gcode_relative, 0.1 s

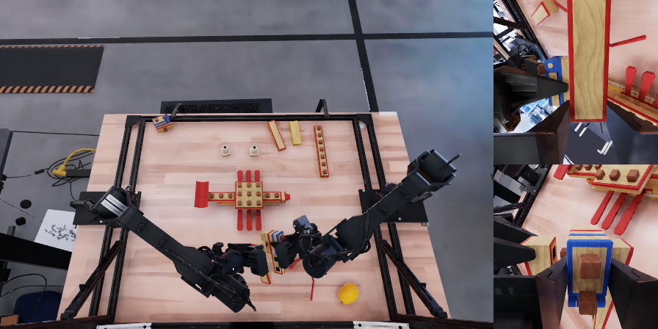R -150 -77 153, 22 74 -64, 48 -65 -58, 31. L -165 -11 173, 48 -66 -58, 24 74 -63, 31. Camera -301 15 1024, 42 0 -91, -1 -100 0

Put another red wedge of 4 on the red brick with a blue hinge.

T1 G91 G1 X0.0 Y0.0 Z0.0 A0.0 B0.0 C0.0 S0.0
T2 G91 G1 X0.0 Y-1.1 Z-0.3 A0.0 B0.0 C0.0 S0.0
